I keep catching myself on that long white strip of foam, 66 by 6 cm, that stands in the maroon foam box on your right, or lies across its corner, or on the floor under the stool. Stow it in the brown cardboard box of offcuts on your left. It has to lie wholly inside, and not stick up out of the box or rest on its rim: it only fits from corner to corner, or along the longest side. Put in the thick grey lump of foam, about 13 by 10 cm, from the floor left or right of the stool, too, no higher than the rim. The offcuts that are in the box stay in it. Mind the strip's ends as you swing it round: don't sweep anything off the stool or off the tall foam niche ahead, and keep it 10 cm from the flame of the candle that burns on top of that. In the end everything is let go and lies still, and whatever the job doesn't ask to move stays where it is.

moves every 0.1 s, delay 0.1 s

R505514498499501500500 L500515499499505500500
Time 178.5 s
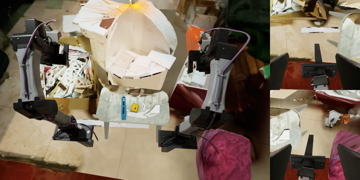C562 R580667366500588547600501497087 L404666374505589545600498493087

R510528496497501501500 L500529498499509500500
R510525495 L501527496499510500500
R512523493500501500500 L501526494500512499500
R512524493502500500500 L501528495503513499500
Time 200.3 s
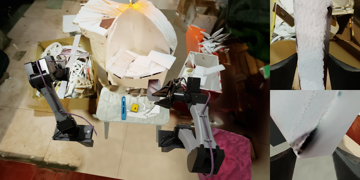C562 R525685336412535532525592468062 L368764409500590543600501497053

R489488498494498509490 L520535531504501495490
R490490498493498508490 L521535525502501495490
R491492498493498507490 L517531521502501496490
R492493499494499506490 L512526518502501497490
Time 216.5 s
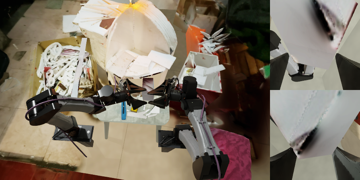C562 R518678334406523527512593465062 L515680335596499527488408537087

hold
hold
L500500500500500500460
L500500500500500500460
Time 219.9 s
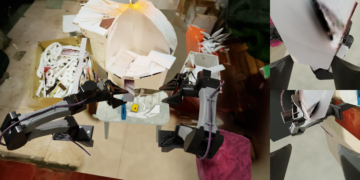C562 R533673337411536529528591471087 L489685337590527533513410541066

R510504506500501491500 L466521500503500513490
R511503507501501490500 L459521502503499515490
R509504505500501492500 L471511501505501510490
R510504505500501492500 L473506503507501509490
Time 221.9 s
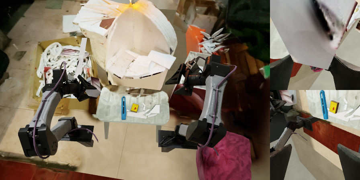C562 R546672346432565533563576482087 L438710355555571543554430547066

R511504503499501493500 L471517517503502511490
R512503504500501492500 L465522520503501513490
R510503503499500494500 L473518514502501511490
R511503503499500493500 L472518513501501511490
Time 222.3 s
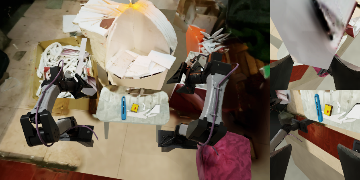C562 R548672348436569535568571484087 L429716361549576543559435547066

R511504503499500493500 L469519516501501512490
R512503503499500492500 L464523519501500513490
R510503501499500494500 L472519512500501510490
R510503502499500493500 L471519511500501510490
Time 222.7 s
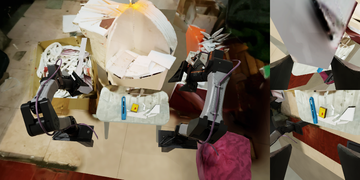C562 R551672350441573536573566486087 L420722367541580544565441548066

R511504502499500493500 L468521514500501511490
R512503503499500492500 L463524517500500512490
R509504502499500494500 L472519510499501510490
R510503502499500494500 L471519509499501510490
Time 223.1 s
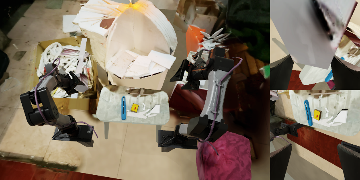C562 R554672351446576537578561487087 L411729373534583544570446548066

R510503502499500493500 L468520513499500511490
R512502503499500492500 L463524516499500512490
R509503501498500493500 L471520509498500510490
R510504501498500493500 L470520508498500510490
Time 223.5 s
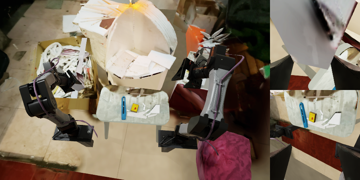C562 R556671353451578538581557488087 L403734378527585544573452548066

R511504502499500493500 L467521511498500510490
R512503503499500492500 L462525514498500511490
R509503501499500494500 L471520507497500509490
R509503502499500493500 L471520506497500509490
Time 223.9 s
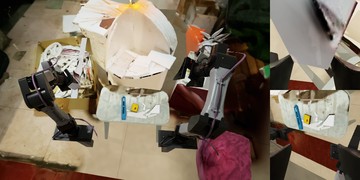C562 R559671354456581540585552489087 L394740383520587544576458549066

R510503502499500493500 L468521510498500510490
R512502504499499492500 L462526513498500511490
R510503503499499493500 L471521506497500509490
R510503502499499493500 L471522505496500509490
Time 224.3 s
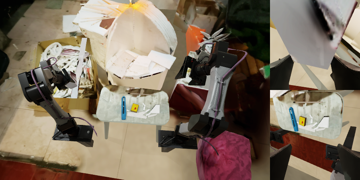C562 R562670356462583541588546490087 L384747389512589544579465549066

R510503502499500492500 L468522508497500510490
R512502504499500492500 L462526511497499511490
R510503503499500493500 L470522504496499509490
R510503503499500493500 L470523504496499509490
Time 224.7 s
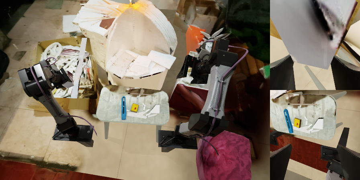C562 R564670357467585542591540491087 L376754394504590544582472550066

R511502503499499492500 L468524507497500510490
R513501505500499491500 L463528509497499511490
R511503504499500493500 L471523502496499508490
R511503504499500493500 L471524502496499508490
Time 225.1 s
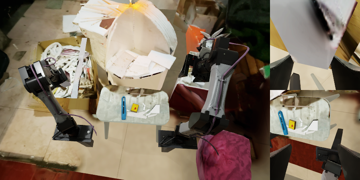C562 R567669358472586542594534492087 L368759398498590544583477551066

R512502505500500492500 L468525505497499509490
R513501506500499491500 L464529508497499510490
R511502505500500492500 L472525501495499508490
R512502505500500492500 L473527500495499508490
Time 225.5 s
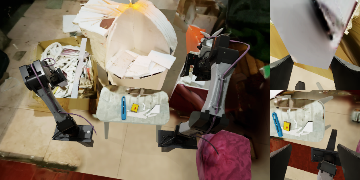C562 R569669360478587543596528494087 L359767403490589544584484551066

R513502506500500491500 L470529503496500509490
R515500507500500490500 L466534505496499510490
R512501506500500492500 L474528498495499507490
R513501506500500491500 L477530497495499507490
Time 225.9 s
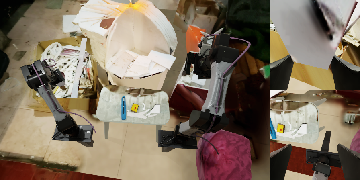C562 R572668361483588544598521494087 L352775407484588544585489552066

R514501507500499490500 L476533500496499507490
R515500508500499490500 L474538501497499508490
R514501506500500491500 L480534494495499506490
R513502505500500492500 L487532489495499504490
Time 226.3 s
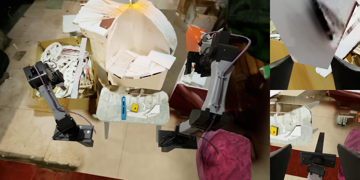C562 R575667363490588546599513496087 L345785411479587544585495552066

R511501504500500492500 L490527491496499503490
R510501504500500493500 L492526491496499502490
R509501504500501494500 L494525489496499502490
R509501504499501495500 L494522489496499502490
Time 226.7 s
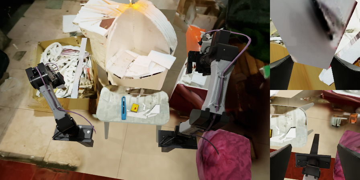C562 R577667364494588547600508497087 L344791411477587543585496552066

R508502504499501495500 L494519489496499502490
R507502503499500496500 L494516490497500502490
R506502502499500496500 L495516490497500502490
R506502503499500496500 L495516489496499501490
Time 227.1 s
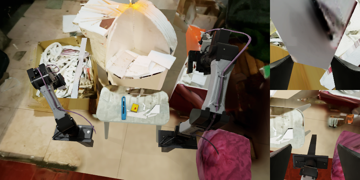C562 R578667365497588547600505497087 L344795411477587544585497552066

R507502503499501496500 L496517489496499501490
R506502503499501497500 L496514489496499501490
R505503502 L496511488496499501490
R504503502 L495509489497499501490
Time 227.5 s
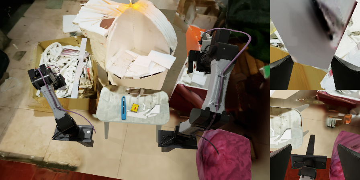C562 R579666365499588547600503497087 L344798411477587543585497552066

R504503501 L495508490497499501490
R504503501 L496508490497499501490
R503503501 L496508489497499501490
R502503501 L497507490497499501490
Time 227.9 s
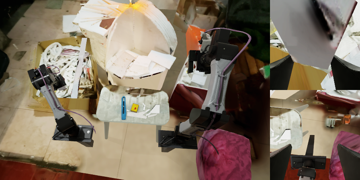C562 R580666366499588547600502497087 L343798411477587543585497552066

R501502500 L498505492
L500503495
L501502497
L502502498
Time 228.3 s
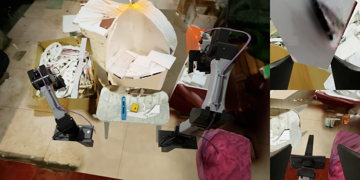C562 R580667366500588547600501497087 L342799409475588541585499553066

L502502498
L502502498
L502501498
L502501498
L502501498
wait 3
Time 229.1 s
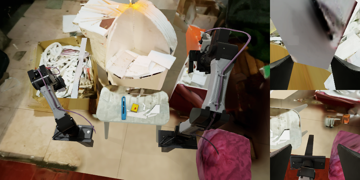C562 R580667366500588547600501497087 L343800408476588541585499553065

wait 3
L500499501500500500523
L500499501500500500523
L500499501500500500520
hold
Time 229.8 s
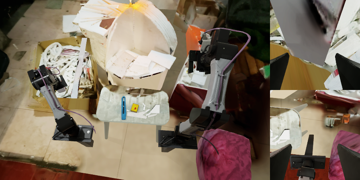C562 R580667366500588547600501497087 L343800408476588541585499553087

hold
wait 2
L500477501
L500454501
L498432504
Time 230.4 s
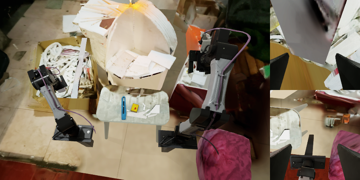C562 R580667366500588547600501497087 L345799404479591536585499553087

L490413516506500504500
L488429520507500505500
L492435513505500503500
L498439503
